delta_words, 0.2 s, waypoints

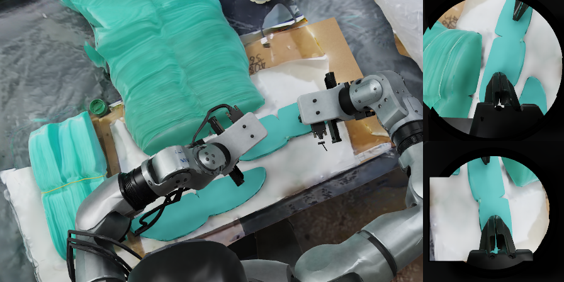R 151 841 145, -56 82 -12, -21 0 98, 0. L 37 841 100, 45 83 34, 60 0 -80, 0. Camera 854, -3 99 12, 100 3 0

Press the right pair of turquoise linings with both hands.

R left 3 up 4 away 4 tipaway 1 tipleft 1 L right 5 up 7 away 2 tipaway 1 tipright 1
